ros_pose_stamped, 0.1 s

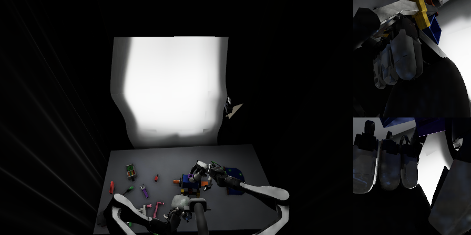R 440 -42 141, -7 92 -38, -91 9 39, 34, tips 30 105 75, 33 44 81, 25 75 10, 40 75 -2, 55 74 -17. L 261 -23 72, -8 -86 -51, 99 -11 2, 16, tips 35 -94 68, 35 -51 70, 16 -73 11, 31 -72 -4, 44 -72 -18. Camera -56 55 1193, 70 -2 -71, -4 -100 -2
right_pose: {position: {x: 0.4404, y: -0.0417, z: 0.1410}, orientation: {x: -0.472, y: 0.684, z: 0.481, w: 0.279}}
right_gripper: {position: 0.0339}
right_thumb: {thumb_x: 0.0304, thumb_y: 0.1050, thumb_z: 0.0754}
right_index: {index_x: 0.0328, index_y: 0.0441, index_z: 0.0811}
right_middle: {middle_x: 0.0248, middle_y: 0.0748, middle_z: 0.0099}
right_ring: {ring_x: 0.0401, ring_y: 0.0747, ring_z: -0.0016}
right_little: {little_x: 0.0551, little_y: 0.0742, little_z: -0.0175}
left_pose: {position: {x: 0.2611, y: -0.0231, z: 0.0725}, orientation: {x: 0.650, y: 0.576, z: -0.363, w: 0.337}}
left_gripper: {position: 0.0160}
left_thumb: {thumb_x: 0.0353, thumb_y: -0.0940, thumb_z: 0.0677}
left_index: {index_x: 0.0346, index_y: -0.0505, index_z: 0.0697}
left_middle: {middle_x: 0.0162, middle_y: -0.0727, middle_z: 0.0109}
left_ring: {ring_x: 0.0305, ring_y: -0.0724, ring_z: -0.0035}
left_little: {little_x: 0.0439, little_y: -0.0719, little_z: -0.0178}

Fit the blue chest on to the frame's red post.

right_pose: {position: {x: 0.4389, y: -0.0421, z: 0.1391}, orientation: {x: -0.482, y: 0.679, z: 0.474, w: 0.287}}
right_gripper: {position: 0.0000}
right_thumb: {thumb_x: 0.0305, thumb_y: 0.1049, thumb_z: 0.0753}
right_index: {index_x: 0.0328, index_y: 0.0442, index_z: 0.0811}
left_pose: {position: {x: 0.2611, y: -0.0230, z: 0.0725}, orientation: {x: 0.650, y: 0.576, z: -0.362, w: 0.337}}
left_gripper: {position: 0.0000}
